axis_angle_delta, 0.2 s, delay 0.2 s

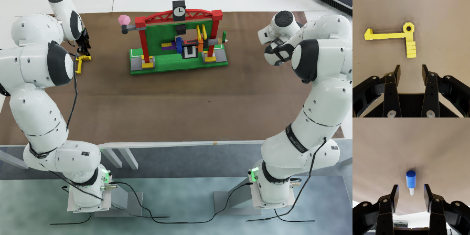R 661 -508 52, 43 -26 -87, 53 85 0, 42. L 605 459 72, 8 -1 -100, 100 0 8, 44. Camera -249 16 1089, 42 0 -91, -2 -100 -1

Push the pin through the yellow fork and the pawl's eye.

right gripper: 4.3
left position: 0.3 2.4 -1.6; rotation: 0.46 0.59 0.66 7.0; gripper: 4.4
